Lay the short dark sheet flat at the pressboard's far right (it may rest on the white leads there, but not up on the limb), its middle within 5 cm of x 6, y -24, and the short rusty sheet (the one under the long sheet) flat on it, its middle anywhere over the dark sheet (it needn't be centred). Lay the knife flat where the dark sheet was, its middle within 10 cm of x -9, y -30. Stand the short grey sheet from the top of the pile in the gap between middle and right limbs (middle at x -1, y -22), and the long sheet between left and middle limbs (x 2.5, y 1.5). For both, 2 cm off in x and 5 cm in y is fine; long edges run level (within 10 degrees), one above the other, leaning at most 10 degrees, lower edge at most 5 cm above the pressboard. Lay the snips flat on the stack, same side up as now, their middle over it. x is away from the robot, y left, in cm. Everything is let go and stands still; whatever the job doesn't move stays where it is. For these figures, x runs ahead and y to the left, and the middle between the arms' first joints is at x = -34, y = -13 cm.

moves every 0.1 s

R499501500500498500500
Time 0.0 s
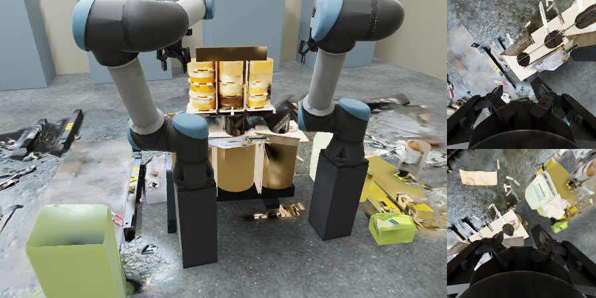C529 R603592607499600500590501457085 L452590569499600502590502457085

R495505500500494500500
R489511501500487500500
R482520500499478500500
R474529499499469499500
R466537497498461499500
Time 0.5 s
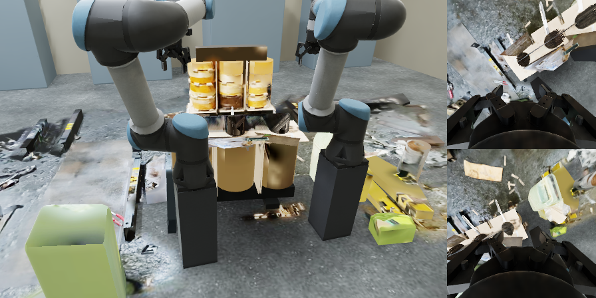C529 R599595607499600500596501472085 L452590569499600502590502457085

R459545494498453499500
R453551490497446499500
R448556485497440499500
R445560479497435499500
R443563473497431499500
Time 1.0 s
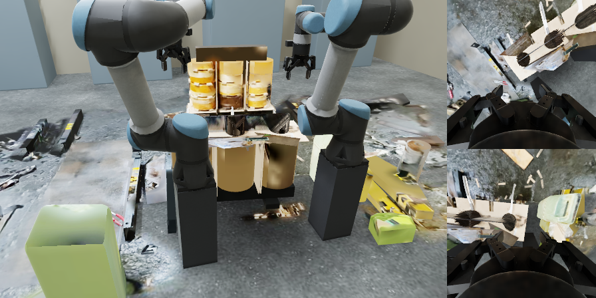C529 R585610604501600498596500527085 L452590569499600502590502457085

R443564466497429499500
R444565460496428499500
R447564454496429499500
R451562450496430499500
R456559447496433499500
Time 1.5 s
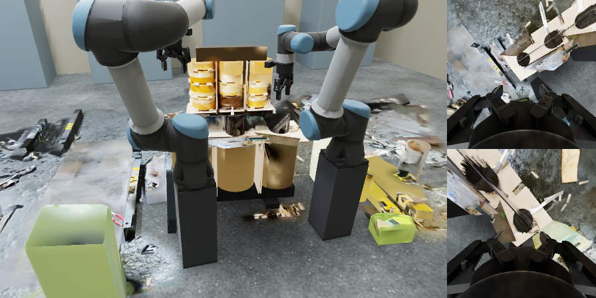C529 R569628593503600497553501585085 L452590569499600502590502457085

R462555447496436499500
R468550448496441499500
R475544451497448499500
R481538456497455499500
R486530463498464499500
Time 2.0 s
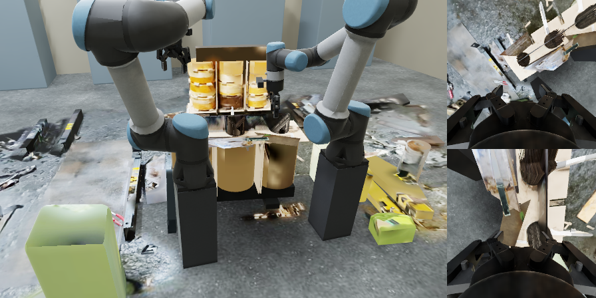C529 R559642579506600497497504600085 L452590569499600502590502457085

R491523472498474499500
R495515481498483499500
R498510488499490499500
R500506493499495499500
R501504496
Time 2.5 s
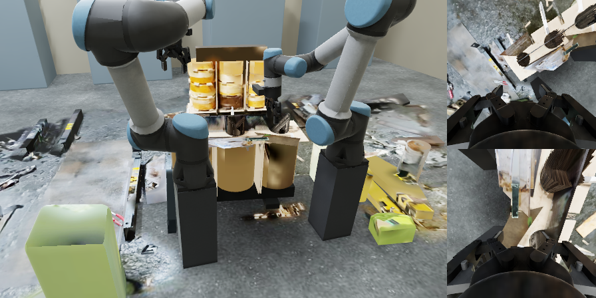C529 R557646574507600497479505598085 L452590569499600502590502457085

R502503497
R502503497
R502502498
R501502498
hold
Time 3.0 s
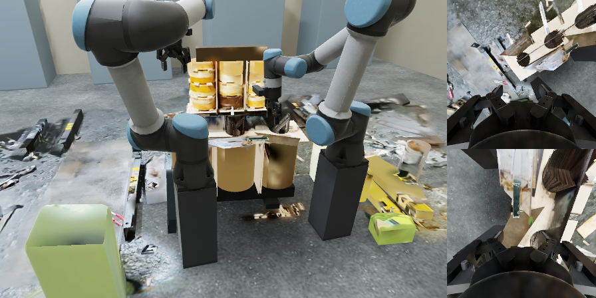C529 R557647573508600496478505597085 L452590569499600502590502457085

hold
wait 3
R500504501
R500510501
R500515501
R501518501
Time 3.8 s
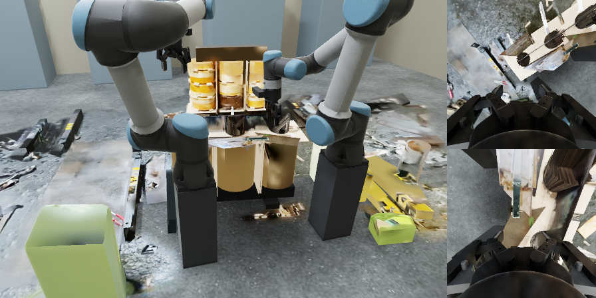C529 R557649573508600496478505597085 L452590569499600502590502457085

R501515501
R501515501
R501514501
R501513501
R501513501500499500500
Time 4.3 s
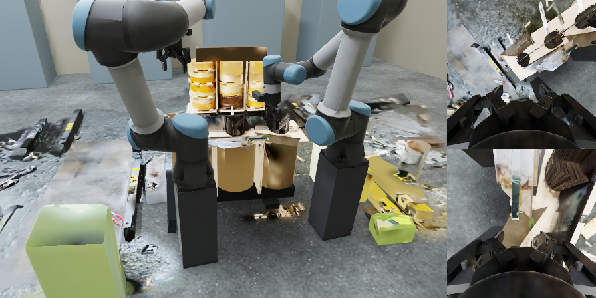C529 R557653573508600496478505597085 L452590569499600502590502457085

R501513501
R501512501
R501511501
R501510501
R501509501
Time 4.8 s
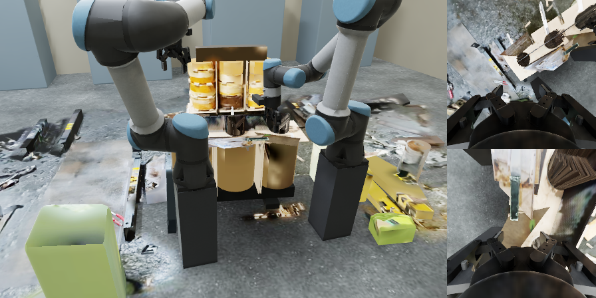C529 R558657573508600496477505597085 L452590569499600502590502457085

R500508501
R500508501
R500507501
R501506501
R501505501
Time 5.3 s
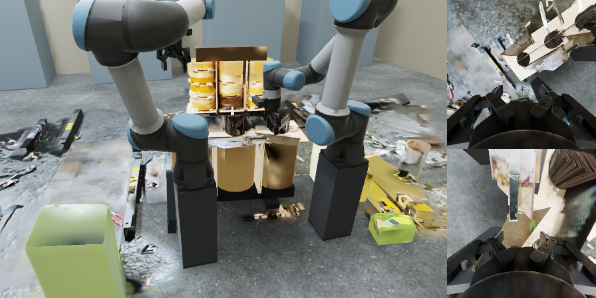C529 R557659573508600496477505597085 L452590569499600502590502457085

R501505500
R501504500
R500504501
R500504501
R500504501
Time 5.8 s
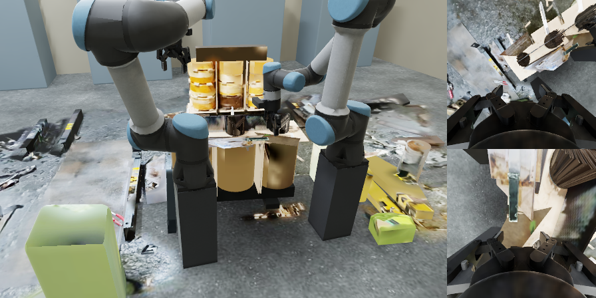C529 R558660573508600496477505597085 L452590569499600502590502457085

R500504501
R501504501
R501504501
R501505500
R501505500
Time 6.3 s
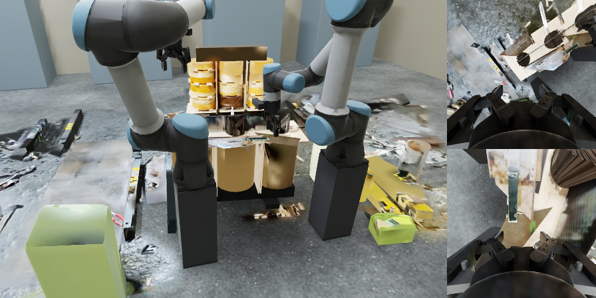C529 R558661574508600496477505597085 L452590569499600502590502457085

R500504500500499500500
R500503501
hold
hold
hold
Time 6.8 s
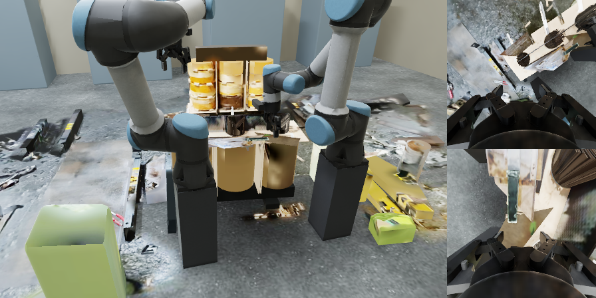C529 R558662574508600496476505597085 L452590569499600502590502457085

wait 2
R501503501
R501506501
R500509502
R500512502
R500511502
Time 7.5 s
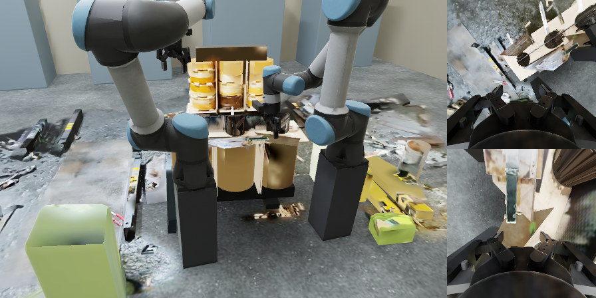C529 R558664574508600496476505597085 L452590569499600502590502457085

R500509501
R500507501
R500506500
R500505500
R500504500
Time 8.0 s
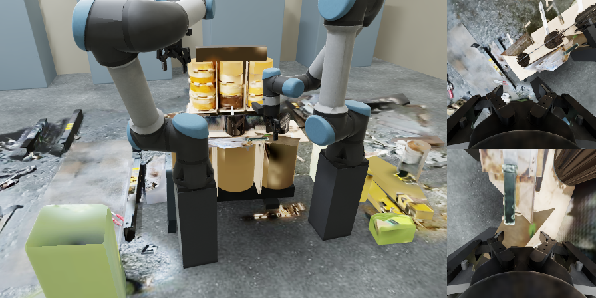C529 R558666574508600496476505597085 L452590569499600502590502457085

R500502496
R499501491
R498500488
R498500485
R498500486
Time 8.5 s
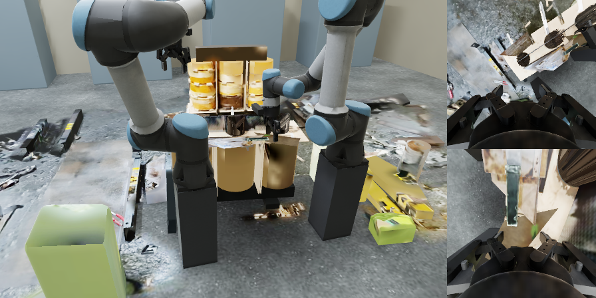C529 R557667572508600497476505597085 L452590569499600502590502457085

R498500489
R499500492
R499494495500502500500
R499488496501504501500
R499487496504510502500
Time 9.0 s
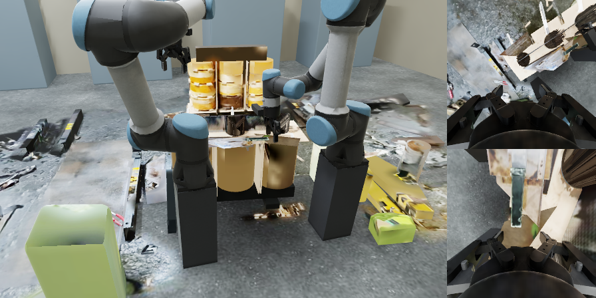C529 R557666570508600497478505597085 L452590569499600502590502457085

R498488497506515503500
R497489496509520503500
R497490495510523504500
R497491494511524504500
R497491493511525504500
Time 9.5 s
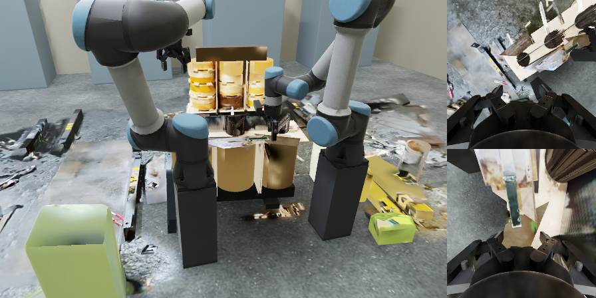C529 R557663569505600504497496600085 L452590569499600502590502457085

R497491493511525504500
R497491493511526504500
R498493494508520504500
R499494496506514503500
R499496498503508502500
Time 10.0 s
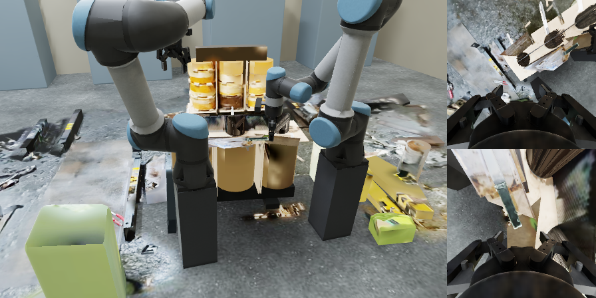C529 R556661568503599512520487597085 L452590569499600502590502457085

R499497499502504501500
R499498499
hold
hold
hold
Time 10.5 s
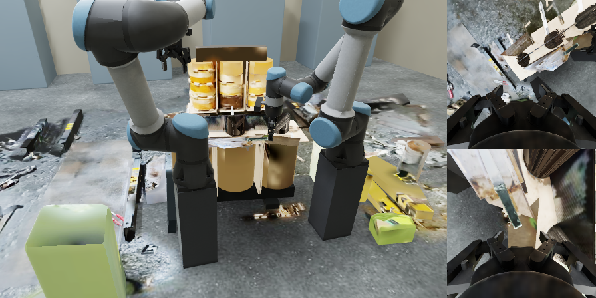C529 R556661567503599514523486596085 L452590569499600502590502457085

hold
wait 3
R501505501
R502509501
R502513501
R502516501
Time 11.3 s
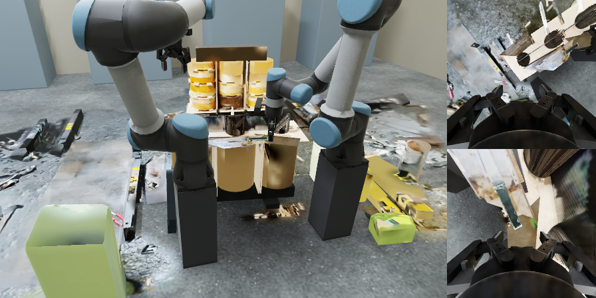C529 R556662567503599514522486596085 L452590569499600502590502457085

R502518501
R502518501
R502515501
R501512501
R501508502499501500500
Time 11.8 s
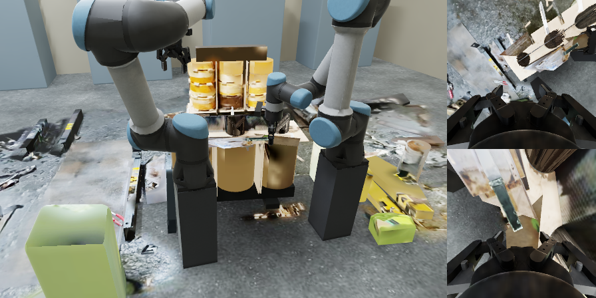C529 R556666568503599514522486596085 L452590569499600502590502457085

R501505503
R502503504498501500500
R502502505
R501502504496501501500
R500503503495500501500
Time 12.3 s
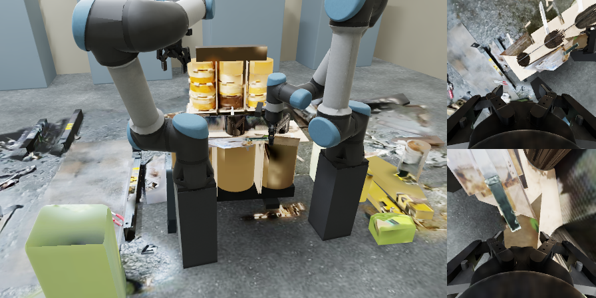C529 R557667569503599512523487596085 L452590569499600502590502457085

R500503502494500502500
R499502501494500502500
R499502501495500501500
R499501501496500501500
hold
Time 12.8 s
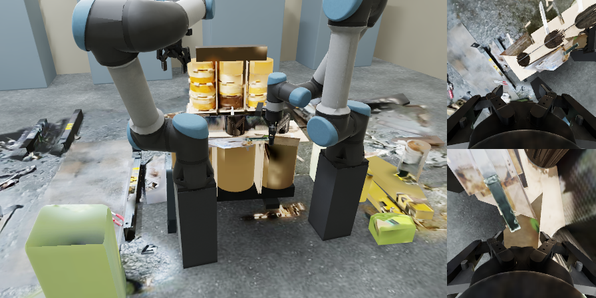C529 R557668569502600507523493597085 L452590569499600502590502457085

hold
R499499501499501501495
R499499501500501500495
R499499501500500500495
hold
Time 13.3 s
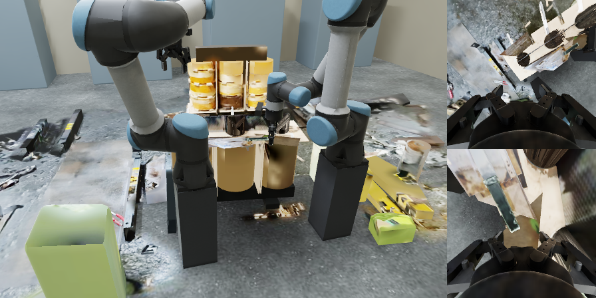C529 R557668569501600506523494597082 L452590569499600502590502457085

hold
hold
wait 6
R500500500500501500490
R500500500500501500490
R500500500500501500490
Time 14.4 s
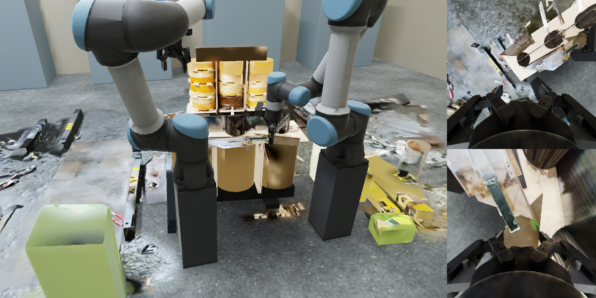C529 R557668569502600506523494597080 L452590569499600502590502457085

hold
hold
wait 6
R502499499
R503498498
R508498496
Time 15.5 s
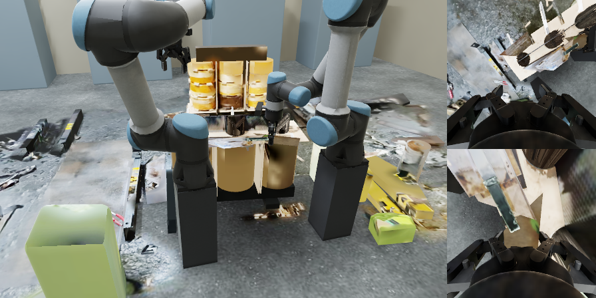C529 R557667569502600506524494597080 L452590569499600502590502457085

R513499493
R515499493
R518500492
R520500491
R519500492
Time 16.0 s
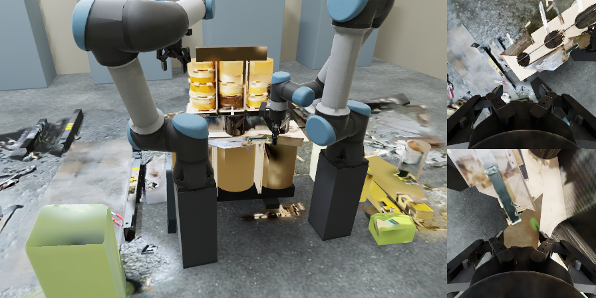C529 R561667567502600506524493597080 L452590569499600502590502457085

R520500492
R521500492
R520500493
R520499494
R520497494
